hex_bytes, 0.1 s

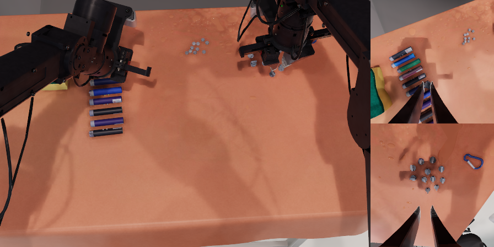R 176 788 481, 1 100 -1, 97 0 24, 17. L -130 788 484, 18 87 45, 94 -2 -34, 11. Camera 850, 0 91 42, 100 0 0

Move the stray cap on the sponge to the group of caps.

73D8D67C27E8836885CBC87896D8587A8820888FFF
